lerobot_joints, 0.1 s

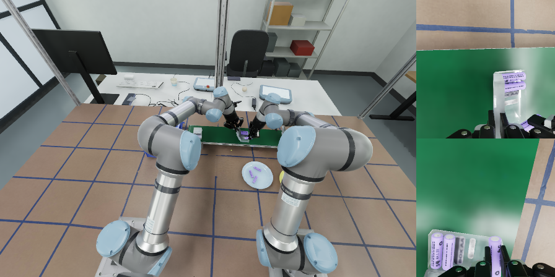R joints 87 -64 93 -118 -79 79, 632 -212 113, -1 21 -98, -99 -15 -2, 13. L joints -110 -134 -65 -61 66 -21, 671 -128 134, -1 -43 -90, -2 -90 43, 9. Camera -115 29 936, 66 3 -75, 6 -100 2
{"right_j1.pos": 87.5, "right_j2.pos": -64.5, "right_j3.pos": 92.9, "right_j4.pos": -117.8, "right_j5.pos": -78.7, "right_j6.pos": 78.6, "right_grip.pos": 15, "left_j1.pos": -109.8, "left_j2.pos": -133.5, "left_j3.pos": -65.3, "left_j4.pos": -61.5, "left_j5.pos": 66.0, "left_j6.pos": -20.7, "left_grip.pos": 10}

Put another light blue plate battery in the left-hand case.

{"right_j1.pos": 88.2, "right_j2.pos": -60.0, "right_j3.pos": 85.1, "right_j4.pos": -115.5, "right_j5.pos": -76.5, "right_j6.pos": 89.2, "right_grip.pos": 0, "left_j1.pos": -109.8, "left_j2.pos": -133.5, "left_j3.pos": -65.3, "left_j4.pos": -61.5, "left_j5.pos": 66.0, "left_j6.pos": -20.7, "left_grip.pos": 0}
